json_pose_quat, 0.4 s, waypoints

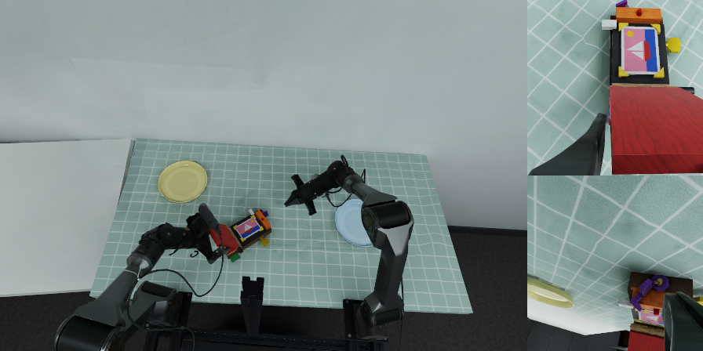R 340 -56 77, -13 62 -77, -86 -46 -22, 0. L 183 167 131, 34 -50 -80, -81 -59 2, 99. Camera -141 30 1025, 53 1 -85, 6 -100 3
{"right": {"position": [0.340, -0.056, 0.077], "rotation": [0.254, -0.825, 0.455, 0.221], "gripper": 0.000}, "left": {"position": [0.183, 0.167, 0.131], "rotation": [0.152, 0.846, -0.427, 0.280], "gripper": 0.099}}

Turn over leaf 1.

{"left": {"position": [0.180, 0.185, 0.187], "rotation": [0.146, 0.841, -0.439, 0.281], "gripper": 0.100}}
